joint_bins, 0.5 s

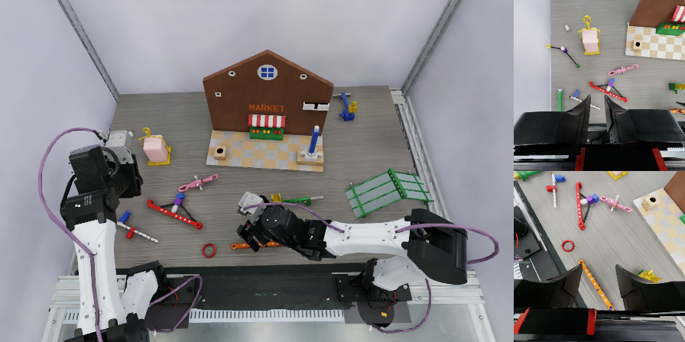R joints 70 79 37 13 13 5, 161 47 104, 49 73 -49, 84 -54 3, 69. L joints 14 50 60 -51 11 9, 240 338 236, 76 -1 -65, 0 -100 1, 25. Camera -162 7 966, 50 1 -87, -1 -100 -2

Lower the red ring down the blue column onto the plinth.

140 163 137 153 99 115 204 128 128 128 128 128 128 77
